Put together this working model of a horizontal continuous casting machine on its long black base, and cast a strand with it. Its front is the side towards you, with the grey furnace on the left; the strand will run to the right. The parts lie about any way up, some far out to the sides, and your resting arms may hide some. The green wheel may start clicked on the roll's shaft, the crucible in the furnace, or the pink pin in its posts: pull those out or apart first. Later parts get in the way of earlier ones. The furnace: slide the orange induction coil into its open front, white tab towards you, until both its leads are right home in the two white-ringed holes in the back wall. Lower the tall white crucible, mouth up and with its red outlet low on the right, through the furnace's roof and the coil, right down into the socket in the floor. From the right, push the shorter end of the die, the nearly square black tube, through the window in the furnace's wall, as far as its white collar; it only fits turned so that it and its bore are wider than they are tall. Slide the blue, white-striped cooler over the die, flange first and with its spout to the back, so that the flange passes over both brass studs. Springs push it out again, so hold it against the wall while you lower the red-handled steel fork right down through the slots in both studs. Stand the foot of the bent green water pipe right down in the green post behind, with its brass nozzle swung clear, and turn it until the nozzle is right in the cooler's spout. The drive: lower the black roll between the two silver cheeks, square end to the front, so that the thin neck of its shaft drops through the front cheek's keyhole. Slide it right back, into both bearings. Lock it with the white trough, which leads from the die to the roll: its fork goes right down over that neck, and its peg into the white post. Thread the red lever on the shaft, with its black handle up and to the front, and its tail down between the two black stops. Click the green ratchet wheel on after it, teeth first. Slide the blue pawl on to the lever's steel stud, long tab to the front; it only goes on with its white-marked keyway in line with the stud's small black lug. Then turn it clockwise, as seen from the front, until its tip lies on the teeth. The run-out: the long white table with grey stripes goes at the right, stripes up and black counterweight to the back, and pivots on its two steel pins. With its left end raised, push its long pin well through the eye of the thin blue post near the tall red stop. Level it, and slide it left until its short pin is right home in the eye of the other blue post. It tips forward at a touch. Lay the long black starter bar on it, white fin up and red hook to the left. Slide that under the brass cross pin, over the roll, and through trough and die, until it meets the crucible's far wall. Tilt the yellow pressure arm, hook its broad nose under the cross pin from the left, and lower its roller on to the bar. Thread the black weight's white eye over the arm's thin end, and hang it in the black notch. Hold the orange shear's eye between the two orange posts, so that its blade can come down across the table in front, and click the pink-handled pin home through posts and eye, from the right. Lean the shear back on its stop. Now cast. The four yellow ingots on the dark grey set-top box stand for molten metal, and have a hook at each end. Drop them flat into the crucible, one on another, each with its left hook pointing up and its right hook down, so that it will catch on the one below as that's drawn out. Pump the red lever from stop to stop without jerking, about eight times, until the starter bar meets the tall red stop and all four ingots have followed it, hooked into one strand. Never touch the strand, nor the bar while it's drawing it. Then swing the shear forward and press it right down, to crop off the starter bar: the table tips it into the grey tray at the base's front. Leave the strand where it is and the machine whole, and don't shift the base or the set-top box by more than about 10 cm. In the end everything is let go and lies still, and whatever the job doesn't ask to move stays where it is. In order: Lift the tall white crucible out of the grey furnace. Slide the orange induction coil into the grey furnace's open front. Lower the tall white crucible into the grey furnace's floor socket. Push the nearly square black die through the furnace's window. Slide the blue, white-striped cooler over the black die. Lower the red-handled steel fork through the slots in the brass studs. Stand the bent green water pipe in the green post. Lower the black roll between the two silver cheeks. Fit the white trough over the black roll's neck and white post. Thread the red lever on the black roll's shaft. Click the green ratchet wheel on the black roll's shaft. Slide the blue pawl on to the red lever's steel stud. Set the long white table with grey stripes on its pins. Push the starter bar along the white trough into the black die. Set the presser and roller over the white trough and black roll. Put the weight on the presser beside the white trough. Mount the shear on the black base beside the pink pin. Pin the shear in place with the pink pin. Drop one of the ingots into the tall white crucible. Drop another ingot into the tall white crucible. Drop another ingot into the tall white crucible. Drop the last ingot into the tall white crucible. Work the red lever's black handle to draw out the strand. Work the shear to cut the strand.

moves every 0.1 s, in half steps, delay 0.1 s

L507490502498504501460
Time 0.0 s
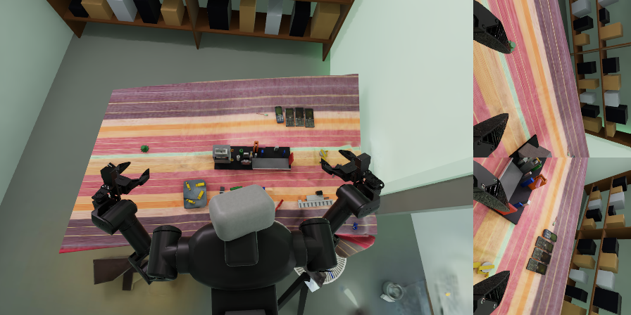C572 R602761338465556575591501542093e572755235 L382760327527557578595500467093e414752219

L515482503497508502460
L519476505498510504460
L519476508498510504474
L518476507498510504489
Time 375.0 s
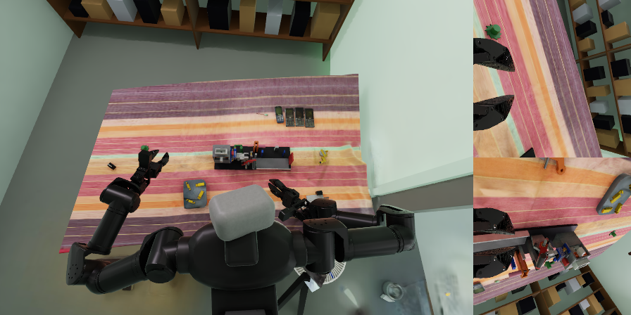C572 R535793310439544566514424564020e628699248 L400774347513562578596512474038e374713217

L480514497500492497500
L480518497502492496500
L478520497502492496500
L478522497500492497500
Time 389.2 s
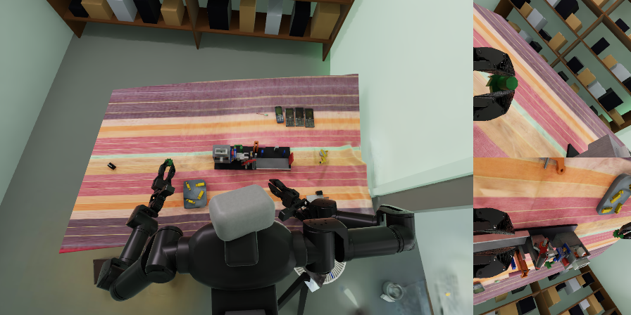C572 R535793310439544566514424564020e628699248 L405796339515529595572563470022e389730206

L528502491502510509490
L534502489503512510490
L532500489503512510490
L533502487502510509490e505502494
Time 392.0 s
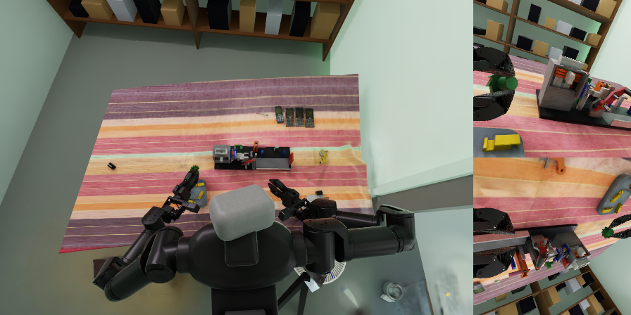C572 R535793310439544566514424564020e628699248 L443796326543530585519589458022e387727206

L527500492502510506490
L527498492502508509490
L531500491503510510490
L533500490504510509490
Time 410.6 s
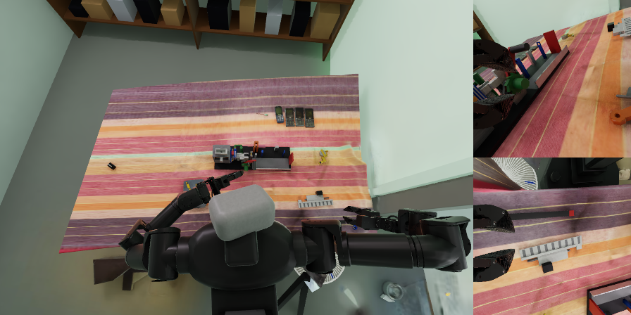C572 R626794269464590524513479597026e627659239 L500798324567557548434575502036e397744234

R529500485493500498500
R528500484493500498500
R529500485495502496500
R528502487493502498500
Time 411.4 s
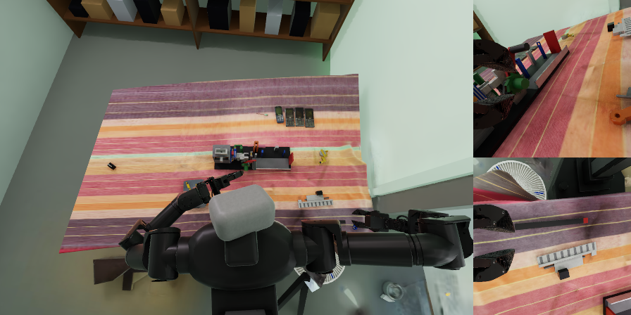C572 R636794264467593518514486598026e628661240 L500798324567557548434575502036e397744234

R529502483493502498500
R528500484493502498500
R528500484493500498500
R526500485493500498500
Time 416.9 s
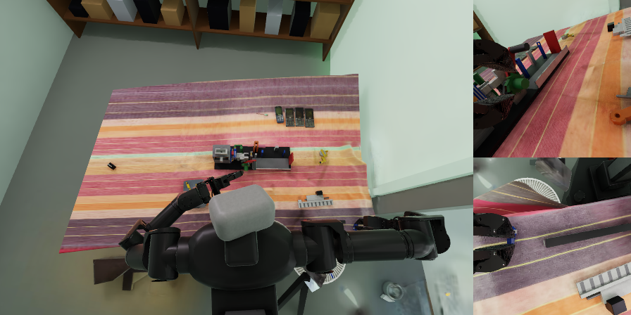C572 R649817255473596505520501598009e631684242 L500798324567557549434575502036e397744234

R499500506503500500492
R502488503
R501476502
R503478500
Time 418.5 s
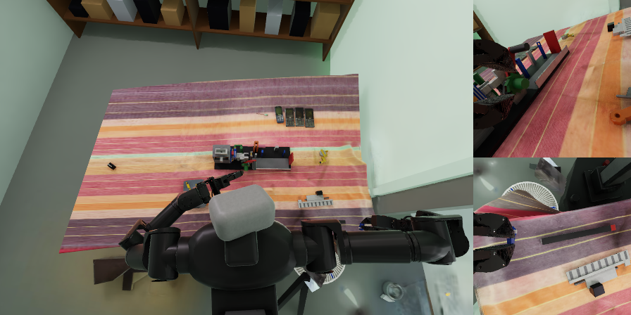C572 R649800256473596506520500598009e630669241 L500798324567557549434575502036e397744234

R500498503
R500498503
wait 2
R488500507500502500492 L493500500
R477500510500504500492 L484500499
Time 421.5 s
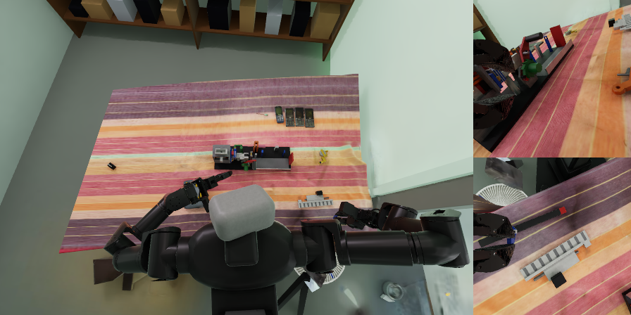C572 R617802266475596511543501590009e626655242 L485798324567557549434575502036e387736232

R470500513
R471500515501504502492
R472500516501506502492
R471500515500506500492
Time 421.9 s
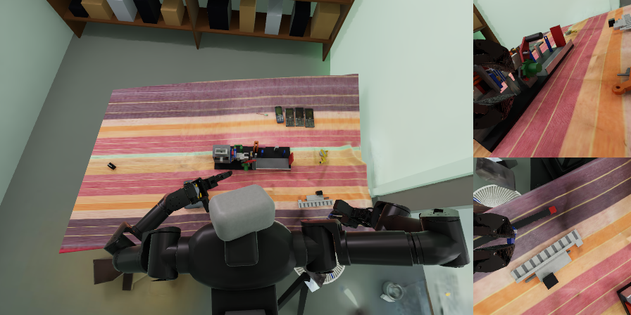C572 R611802268475596512547501588009e626654242 L485798324567557549434575502036e387736232

R472500513502504499492
R472498516503504500492
R471498515501506502492
R469500516501506502492
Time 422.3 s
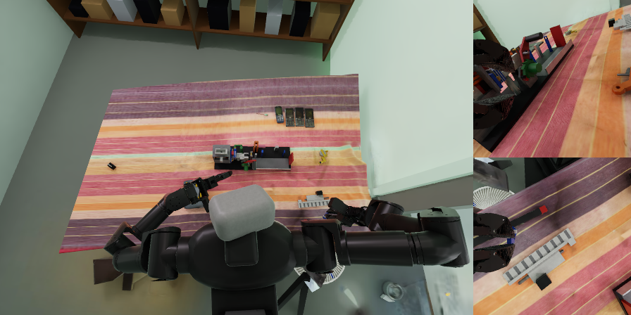C572 R606802270476596513551501586009e626655242 L485798324567557549434575502036e387736232

R469500516503506500492
R471500517
R469500516500504500492
R468500517500506500492
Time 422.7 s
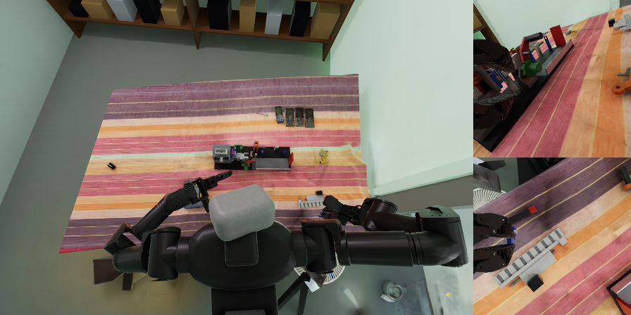C572 R601802272477596514554501584009e626655243 L485798324567557549434575502036e387736232

R471498517
R472498516501504502492
R474500515503506500492
R469500516
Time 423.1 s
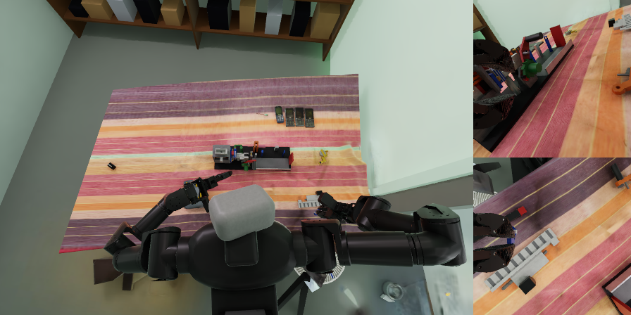C572 R596802274477596514557501582009e627657243 L485798324567557549434575502036e387736232

R468500514500504500492
R468500517501506502492
R468498517
R471500515502504499492
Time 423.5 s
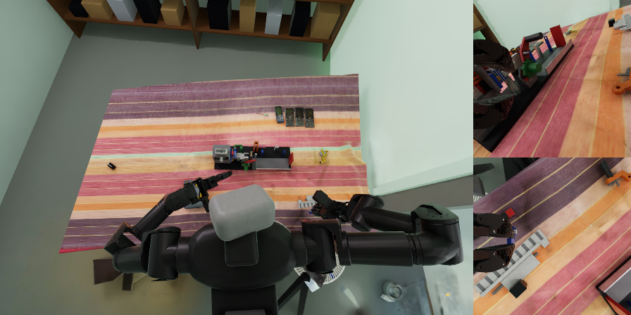C572 R590803276478596515560501580009e627659243 L485798324567557549434575502036e387736232

R475498517
R469498516501504502492
R472500516
R469500516501504502492
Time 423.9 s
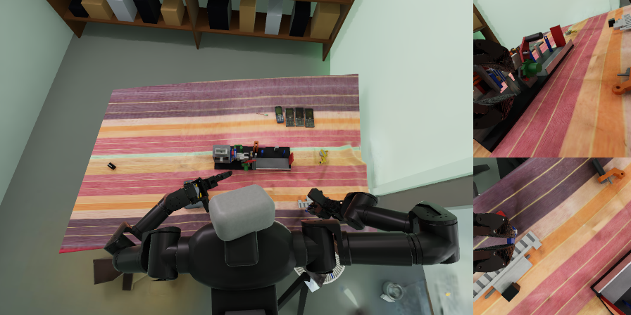C572 R585803278479596516563501578009e628662244 L485798324567557549434575502036e387736232

R469498519503506500492
R469498519
R468498517501504502492
R469498516
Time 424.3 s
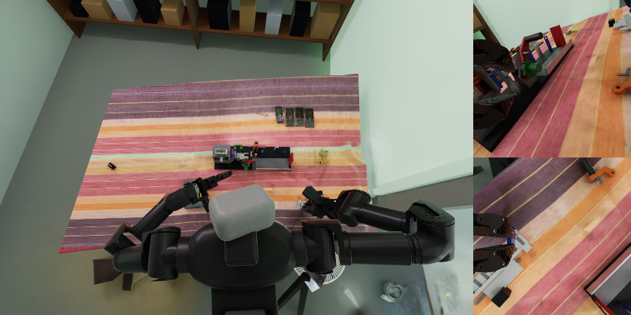C572 R580803280479596517566501575009e629666244 L485798324567557549434575502036e387736232

R474498515502502499492
R474498515502504499492
R471498517
R471498517501504502492
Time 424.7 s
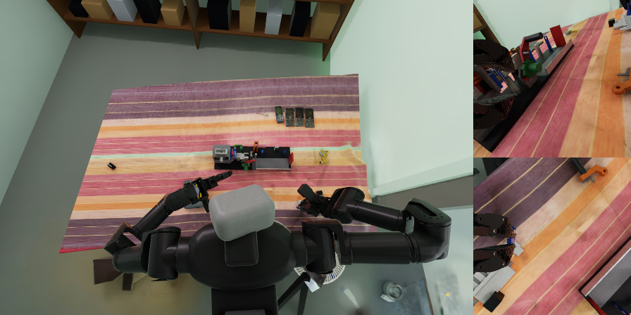C572 R575804282480597517568501573009e630671245 L485798324567557549434575502036e387736232

R469498519
R471498517503504500492
R468498517
R469498516501504502492
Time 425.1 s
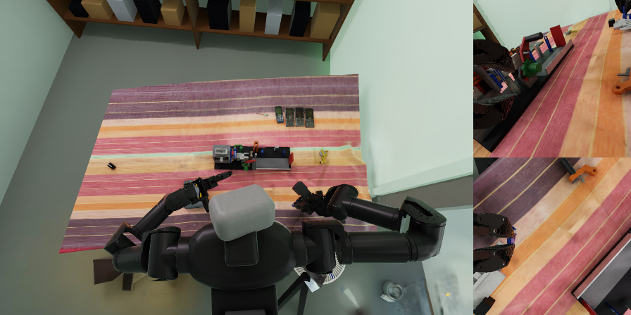C572 R569804285480596518570501571009e630677246 L485798324567557549434575502036e387736232

R474498515
R478498517502504499492
R475500517
R470498520503504500492
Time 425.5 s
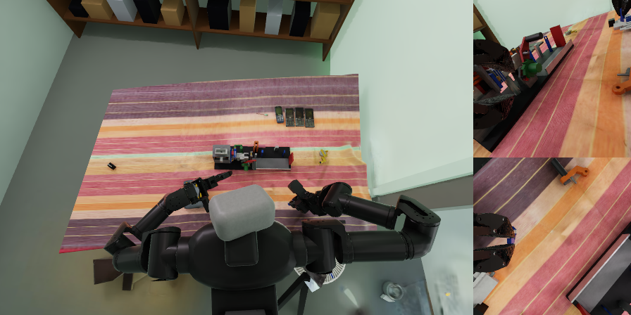C572 R564804287481597518572501569009e630683247 L485798324567557549434575502036e387736232

R472498519503506500492
R473500518
R472500519501504502492
R473498521
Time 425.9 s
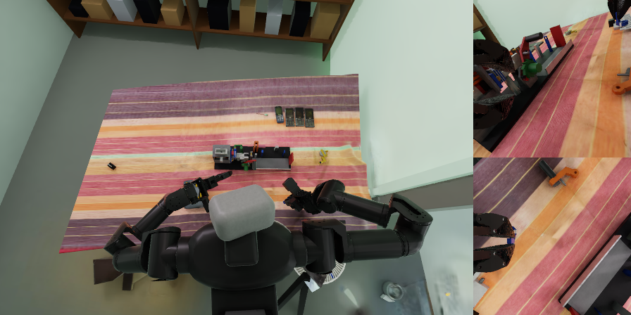C572 R558804289481596519575501567009e630691249 L485798324567557549434575502036e387736232

R478498517502504499492
R478498517
R475500517500504500492
R475500519501506502492
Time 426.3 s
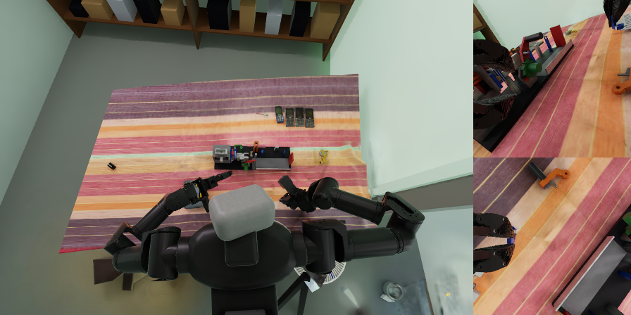C572 R553804291482596519576501565009e628698251 L485798324567557549434575502036e387736232

R473498521
R473498518502504499492e486544508
R472498519e483546508
R471500515501506502492
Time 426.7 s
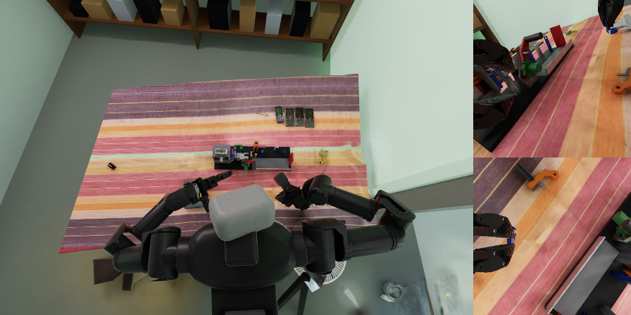C572 R548804294483596520578501562009e626705254 L485798324567557549434575502036e387736232

R477500513
R478500511500504500492
R477500515
R473500518502504499492
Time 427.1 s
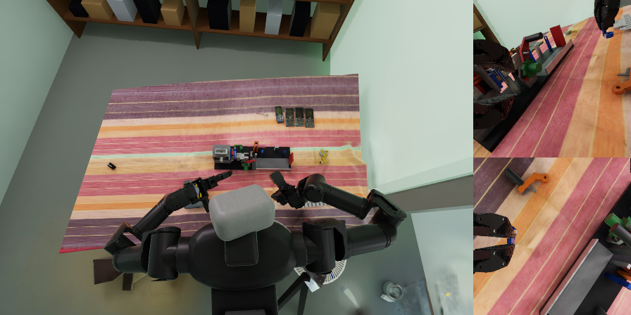C572 R543804296483596521580501560009e623712255 L485798324567557549434575502036e387736232

R472500516502506499492
R472500513
R474502515500504500492
R474500515
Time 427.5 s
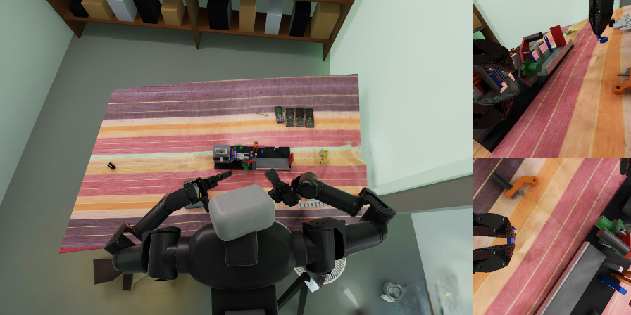C572 R537805299484596521582501557009e618718258 L485798324567557549434575502036e387736232

R477500513500504500492
R477500513
R475500514500504500492
R474500515501504502492
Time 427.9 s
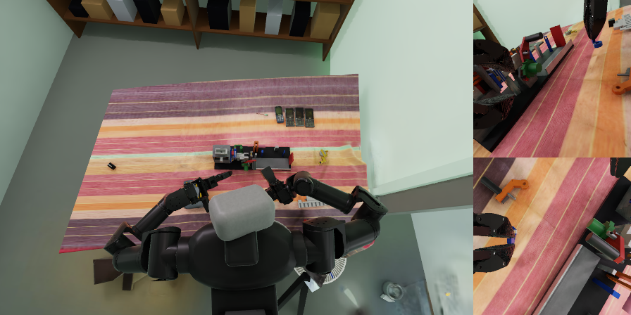C572 R532805301485596521584501554009e614723261 L485798324567557549434575502036e387736232

R474500515503506500492
R474500515
R471500512500504500492
R474500515
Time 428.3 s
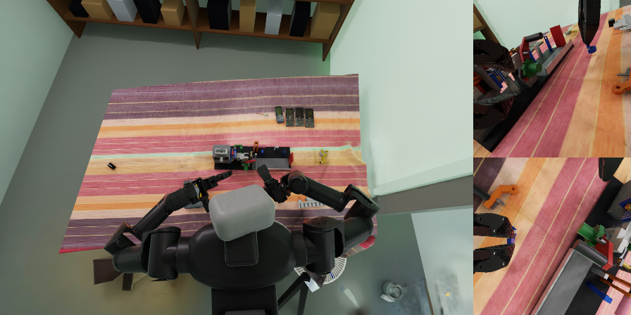C572 R527805304485596523586501551009e610727263 L485798324567557549434575502036e387736232

R478500514500504500492
R478504514
R478510514500504500492
R477512513
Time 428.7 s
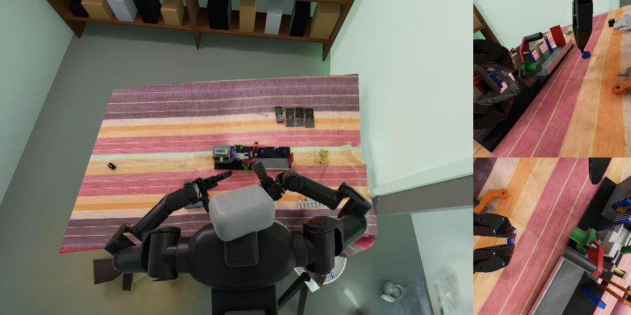C572 R522806306486596523587501549009e606731266 L485798324567557549434575502036e387736232

R480510513502504499492
R481508512
R482508509500504500492
R486508511
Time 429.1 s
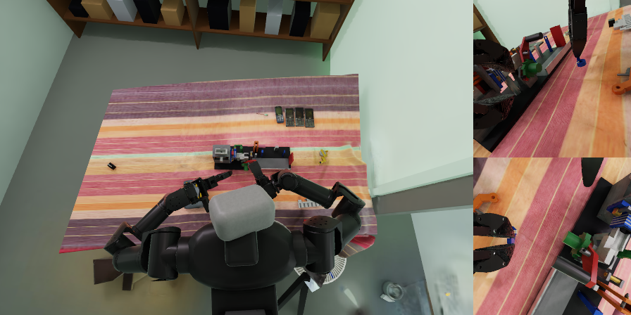C572 R518808308486596523588501547009e601734267 L485798324567557549434575502036e387736232

R489504508
R496506505
R500512503
R501514502
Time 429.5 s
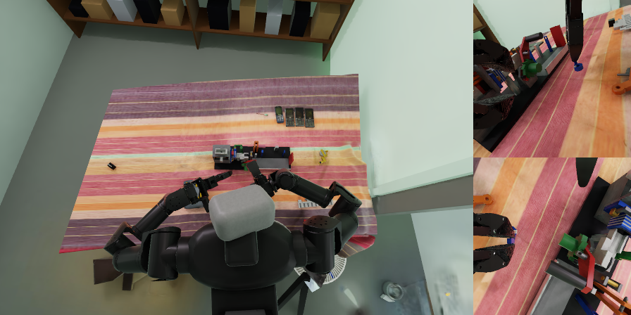C572 R516809309487596523589501546009e599736268 L485798324567557549434575502036e387736232

R499514498
R499512498
R499510498
R499510498
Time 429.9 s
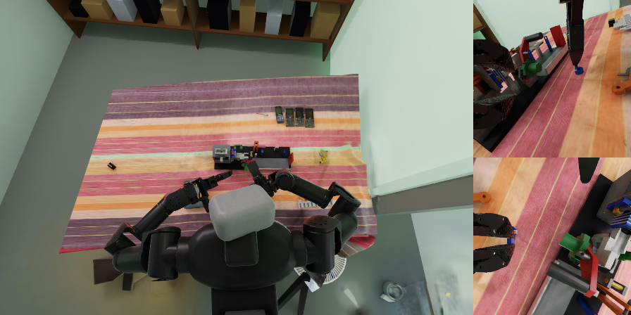C572 R516812309487596523589501546009e599736268 L485798324567557549434575502036e387736232

R499510498
R500510497e502496506
R500510500e502494506
R502510503
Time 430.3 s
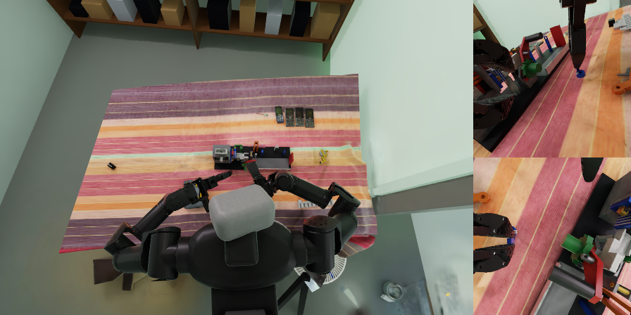C572 R516814309486596523589502546009e599736268 L485798324567557549434575502036e387736232

R502508503
R501508502
R500510500
R499510498
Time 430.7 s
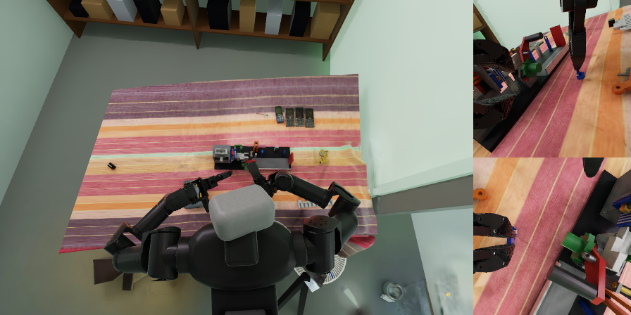C572 R516815310487596523589501546009e599736268 L485798324567557549434575502036e387736232

R499506498
hold
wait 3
R500502500500500500516
R500502500500500500516
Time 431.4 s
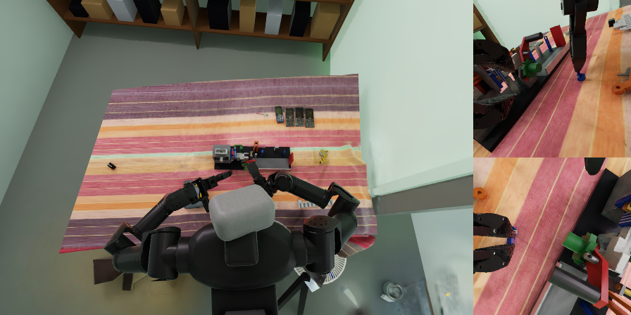C572 R516816309487596523589501546009e599736268 L485798324567557549434575502036e387736232

R499500498500500500514
R499500498500500500506
hold
hold
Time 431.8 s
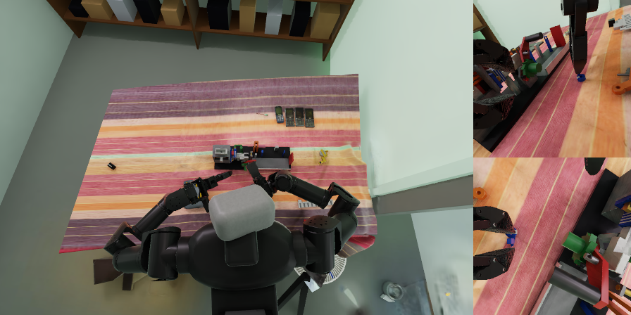C572 R516817309487596523589501546023e599736268 L485798324567557549434575502036e387736232

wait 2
R503488498
R504476495
R503478498
R504478499
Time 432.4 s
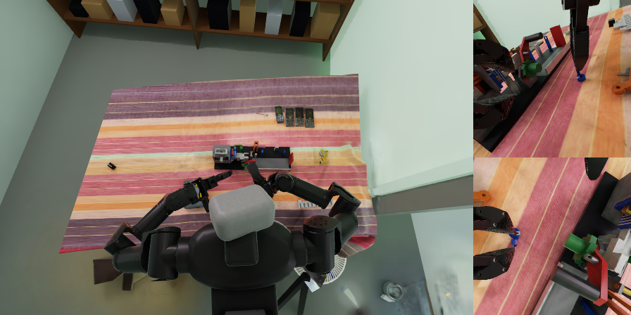C572 R516814308487596523589501546023e599736268 L485798324567557549434575502036e387736232

R506474498
R506470498
R504468499
R502478503
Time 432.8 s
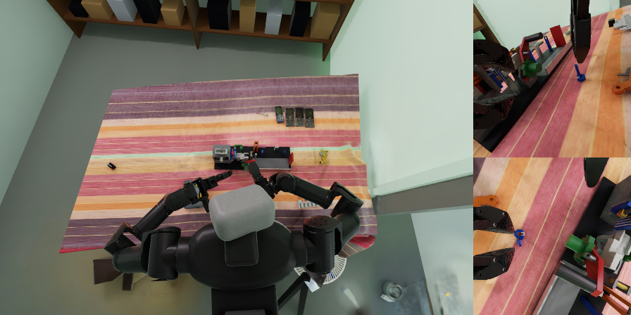C572 R517809306487597522589501546023e601734267 L485798324567557549434575502036e387736232

R502480503
R506474501
R506468501
R506468501
